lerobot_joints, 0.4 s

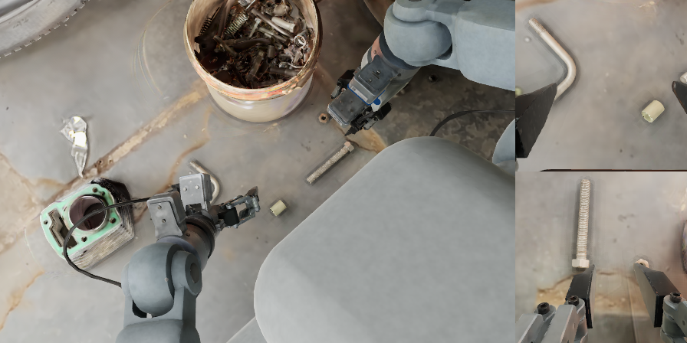R joints -75 41 2 93 -22 -4 -53, 226 -235 51, 0 38 -93, 100 7 3, 35. L joints 71 -64 10 -95 -35 43 3, 260 -22 60, 18 -54 -82, -54 -76 38, 91. Camera 95 66 1445, 12 -10 -99, -67 -75 0
{"right_j1.pos": -75.2, "right_j2.pos": 41.4, "right_j3.pos": 2.0, "right_j4.pos": 93.2, "right_j5.pos": -22.0, "right_j6.pos": -3.9, "right_j7.pos": -53.3, "right_grip.pos": 34, "left_j1.pos": 70.6, "left_j2.pos": -64.0, "left_j3.pos": 10.4, "left_j4.pos": -94.8, "left_j5.pos": -34.6, "left_j6.pos": 43.2, "left_j7.pos": 2.7, "left_grip.pos": 90}

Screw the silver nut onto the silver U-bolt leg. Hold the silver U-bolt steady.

{"right_j1.pos": -72.0, "right_j2.pos": 43.1, "right_j3.pos": -1.7, "right_j4.pos": 96.4, "right_j5.pos": -29.2, "right_j6.pos": -12.5, "right_j7.pos": -55.7, "right_grip.pos": 35, "left_j1.pos": 59.4, "left_j2.pos": -61.5, "left_j3.pos": 21.4, "left_j4.pos": -94.2, "left_j5.pos": -71.9, "left_j6.pos": 43.4, "left_j7.pos": -30.0, "left_grip.pos": 91}
